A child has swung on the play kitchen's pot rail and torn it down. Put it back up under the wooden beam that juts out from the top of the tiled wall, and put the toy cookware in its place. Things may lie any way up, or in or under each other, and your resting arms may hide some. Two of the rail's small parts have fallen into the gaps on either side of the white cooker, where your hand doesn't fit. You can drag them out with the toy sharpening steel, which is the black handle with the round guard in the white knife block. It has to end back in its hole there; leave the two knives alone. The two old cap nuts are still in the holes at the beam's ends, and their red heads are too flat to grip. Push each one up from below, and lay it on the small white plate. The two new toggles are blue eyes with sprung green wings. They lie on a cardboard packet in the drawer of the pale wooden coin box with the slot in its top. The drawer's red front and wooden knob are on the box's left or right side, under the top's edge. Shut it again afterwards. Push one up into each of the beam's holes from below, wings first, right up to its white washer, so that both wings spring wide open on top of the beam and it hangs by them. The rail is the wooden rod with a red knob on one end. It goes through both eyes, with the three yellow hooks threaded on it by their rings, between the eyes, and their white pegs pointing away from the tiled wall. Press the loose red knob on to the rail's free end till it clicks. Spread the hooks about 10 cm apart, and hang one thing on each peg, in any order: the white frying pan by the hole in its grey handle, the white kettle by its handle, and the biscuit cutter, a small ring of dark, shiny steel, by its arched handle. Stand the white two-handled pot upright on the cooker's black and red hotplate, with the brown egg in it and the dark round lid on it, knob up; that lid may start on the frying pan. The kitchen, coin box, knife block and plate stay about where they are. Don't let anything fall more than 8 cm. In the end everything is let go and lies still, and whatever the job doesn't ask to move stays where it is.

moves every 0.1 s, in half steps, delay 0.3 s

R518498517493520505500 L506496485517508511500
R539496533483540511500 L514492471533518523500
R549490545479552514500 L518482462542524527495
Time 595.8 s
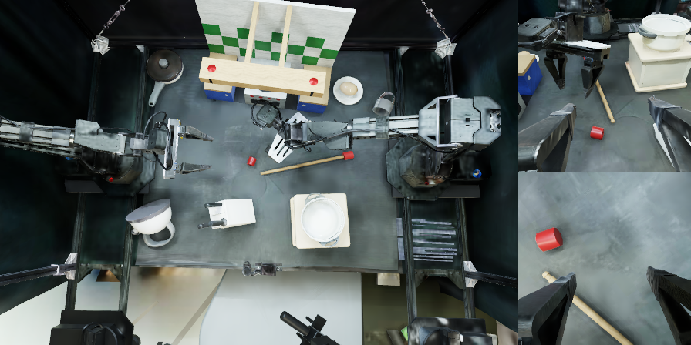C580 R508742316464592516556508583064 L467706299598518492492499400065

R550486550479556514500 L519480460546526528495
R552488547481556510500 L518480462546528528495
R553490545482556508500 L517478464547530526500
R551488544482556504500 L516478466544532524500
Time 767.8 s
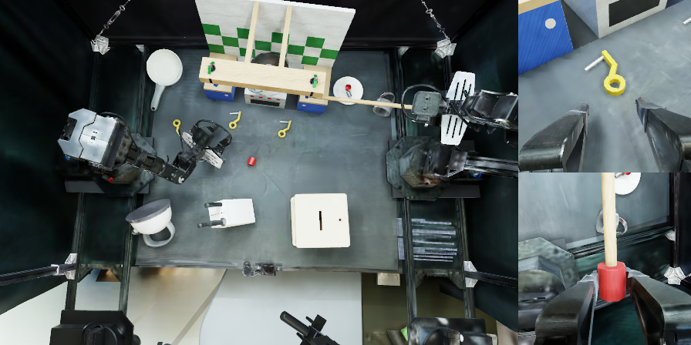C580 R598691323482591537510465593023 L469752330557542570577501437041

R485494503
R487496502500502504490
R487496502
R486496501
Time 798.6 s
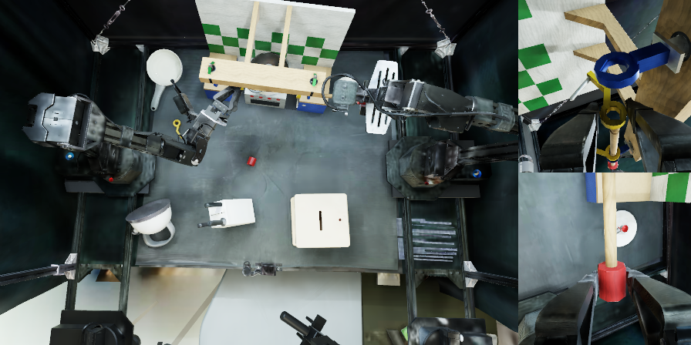C580 R560690329488592536509465593023 L487688342556467576488406468023

L498500504
L498498504
L498500504
L498500504
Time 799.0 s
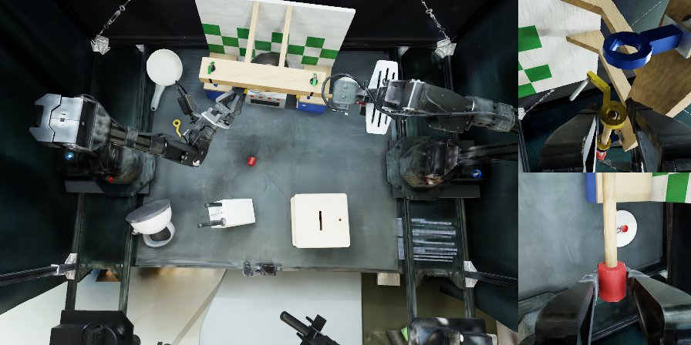C580 R560690329488592536509465593023 L489688340558465574483406469023

L497502505
L497502505
L498500504
L498500504
L498502504
L497500505
L498500504
L498500504
L498500504
L498500504
L498502504
L499502506500502500490
L501502507
L503504506499502502490
L506506506
L509504505
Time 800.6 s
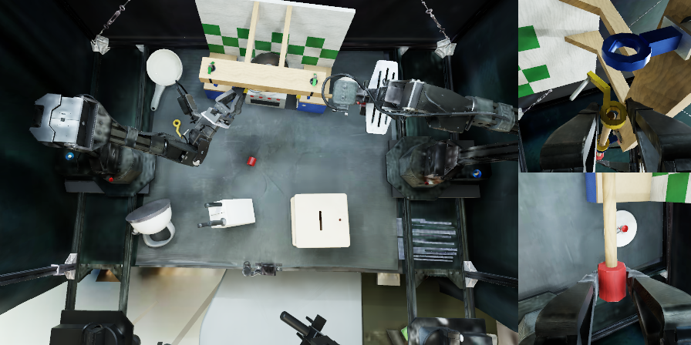C580 R560690329488592536509465593023 L489687340558464573482407469023

L509502505
L514500503
L518500501
L512500502
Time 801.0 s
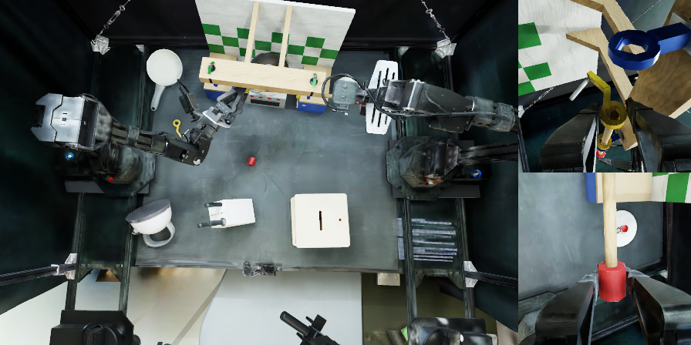C580 R560690329488592536509465593023 L490688341559465573483406469023

L505498503
hold
hold
hold
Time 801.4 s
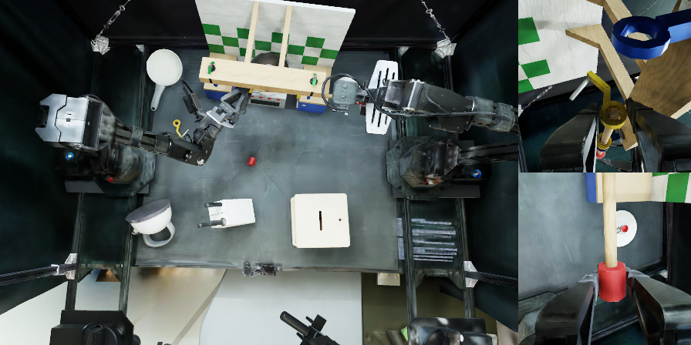C580 R560690329488592536509465593023 L492688341559465573482406469023

hold
hold
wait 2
L526498494499496502490
L553496486499494502490
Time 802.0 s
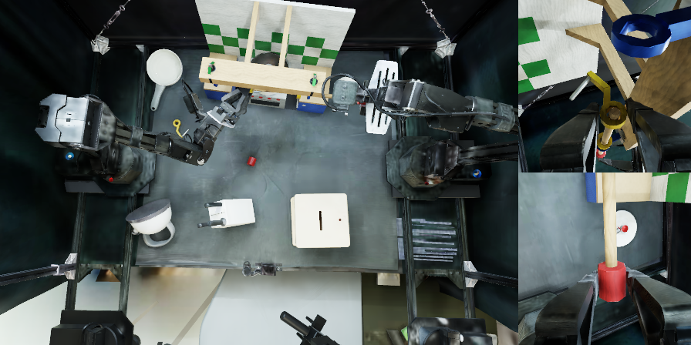C580 R560690329488592536509465593023 L492688341559465573483406469023

L571496479499494502490
L574492477499492502490
L566494479499494502490
L555494482498494499490
L533494486
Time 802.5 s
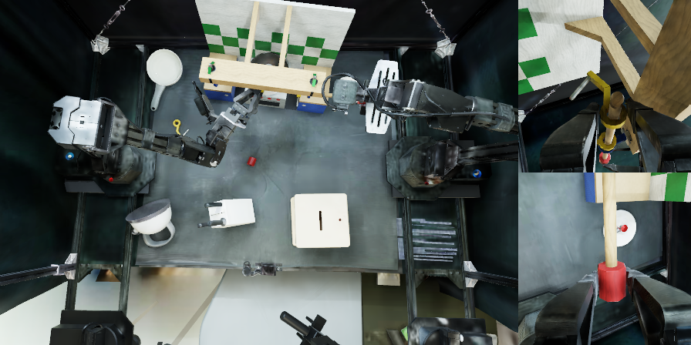C580 R560690329488592537510464593023 L501687340555466576486406468023

L516496488
L504496493501502498520
L498498495500502500520
L499498493500502500516
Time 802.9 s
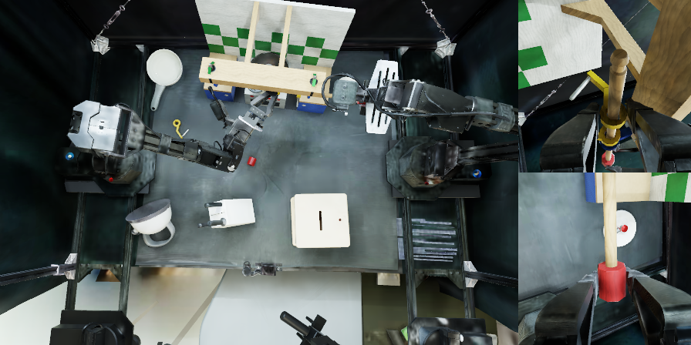C580 R560690329488592537510464593024 L509687339552467578488406468023

L499498493
L499498493
L499498493
L498498495
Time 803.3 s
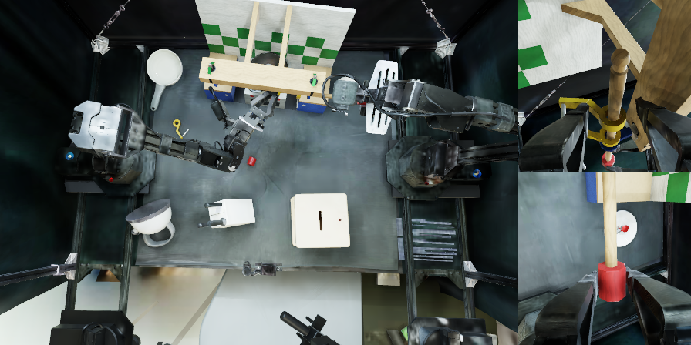C580 R560690329488592536509465593024 L509687339552467578488406468041

L499498493
L499498493
L499498493
L498498495
L499500493
L499498493
L499498493
L499498493
L498498495
L499498493
L498500495
L498498495
hold
L499498497
L499498497
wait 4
L498496499
hold
hold
hold
L479506472
L459516446
L442540448494498515500
L432560465490494531500
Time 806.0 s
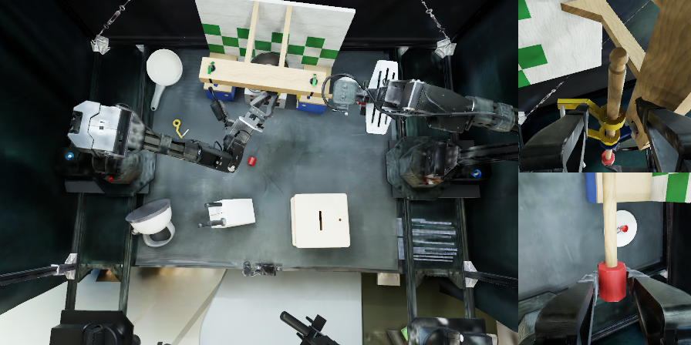C580 R560690329488592536509465593024 L508687338553467578488406468041

L428572497488488546500
L427576517487486552500
L425578521485484556500
L422580517483484557500
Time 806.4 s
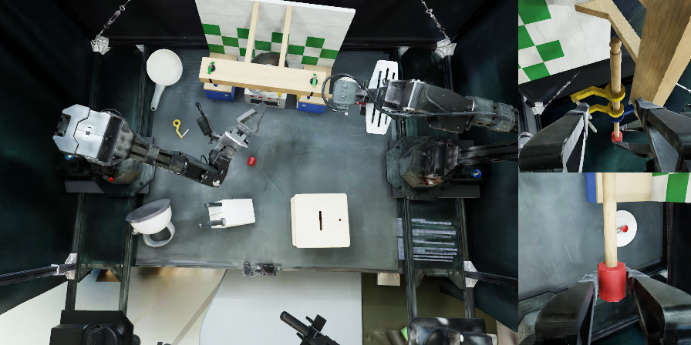C580 R560690329488592536509465593024 L497695330555478580503404471041

L421582507483484557500
L418584503485484556500
L415584501484486558500
L412584502483486557500
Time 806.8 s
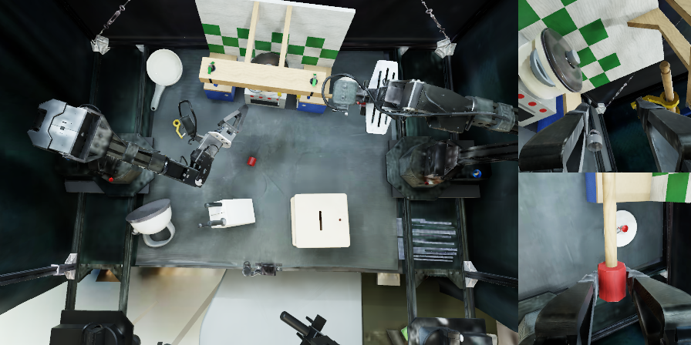C580 R560690329488592536509465593024 L485706333552500586534408480041

L410582501483488557500
L408582502482488558500
L405580503480488557500
L402578504478488556500
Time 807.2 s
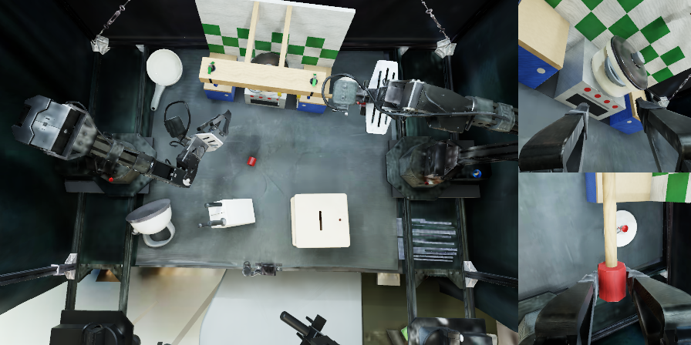C580 R560690329488592536509465593024 L471719333541524588564424491041

L401578503478488556500
L400578500478490556500
L399574502481488556500
L399572502482488554500
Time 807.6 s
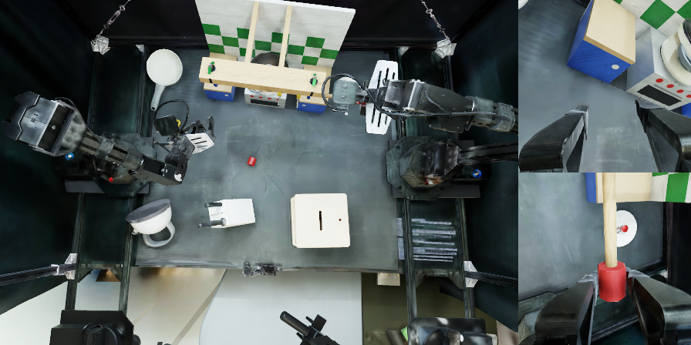C580 R560690329488592536509465593024 L455731333524545586586450502041

L411560499483490548500
L422552501484490541500
L437542502489492533500
L446534503492492527500
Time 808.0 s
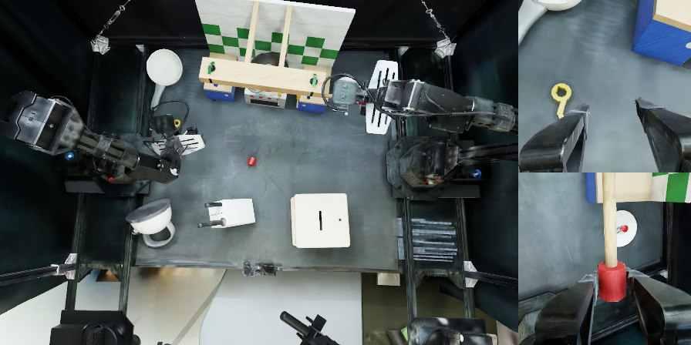C580 R560690329488592536509465593024 L439742332505559580597479509041

L464524503495494518500
L477514504499494511500
L484512505501494507500
L484510505501494507500
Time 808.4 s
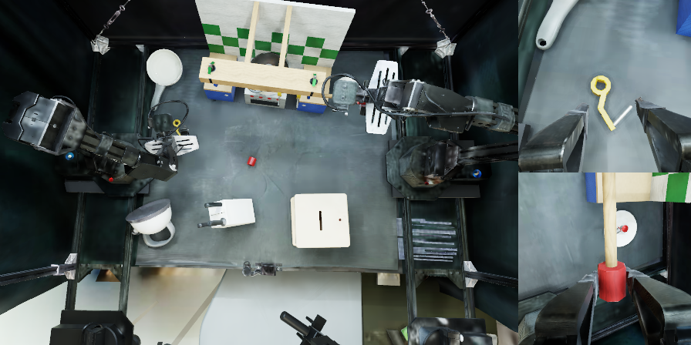C580 R560690329488592536509465593024 L431748331494565576599496511041

L485510506501494507500
L486510504501496507500
L486508504501496507500
L485508506501496507500
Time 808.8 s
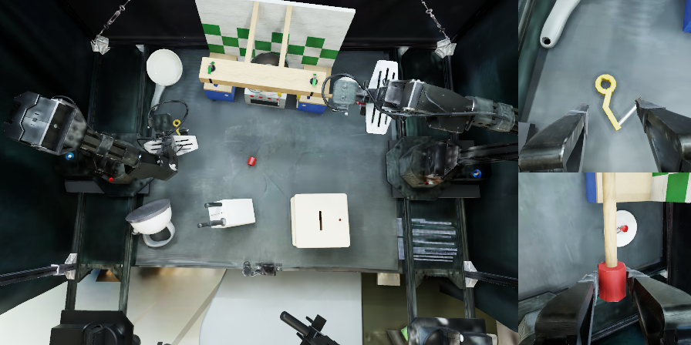C580 R560690329488592536509465593024 L430749331493565575599497512041

L486508504502494505500
L489508503502494505500
L486508504502496505500
L486508504502496505500
L486508504502494505500
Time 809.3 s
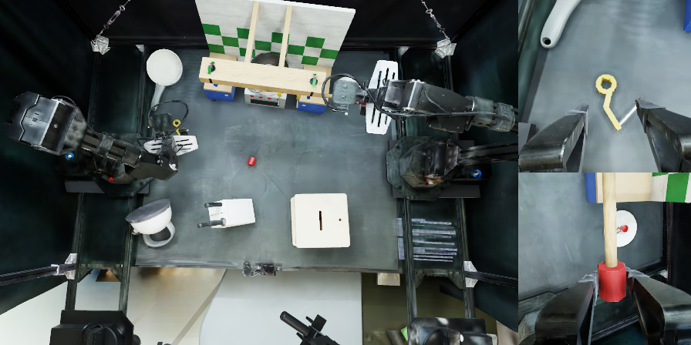C580 R560690329488592536509465593023 L430749331492566575599498512041

L488508505502494505500
L486508504502496505500
L485508506502494505500
L482520524502494505500
L481534544502492505500
L477540551502490505500
L478542545502492505500
L480538532502496505500
L480534523501496507500
L481524515501496507500
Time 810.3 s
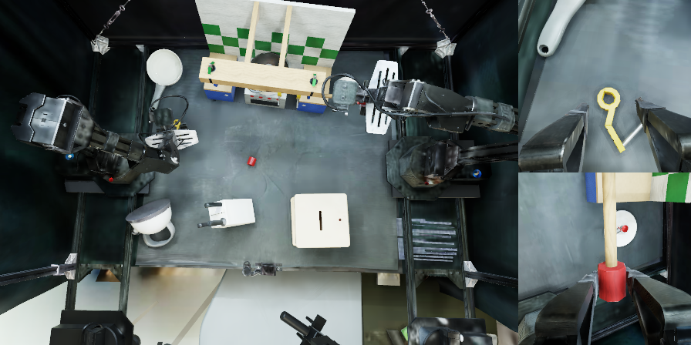C580 R560690329488592536509465593023 L429753337491565575599498514041

L482516508502496505500
L486510504500496504460
L491508500501496503460
L491506500501496503473
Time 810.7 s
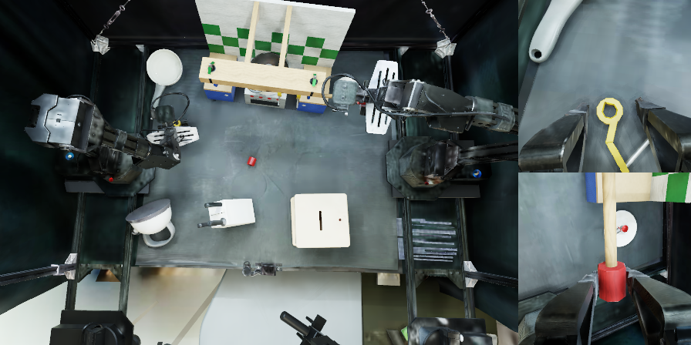C580 R560690329488592536509465593023 L428756341491565575599498513041

L488506500500496504478
L487508502500496504478
L487506502500496504478
L487506502500496504490
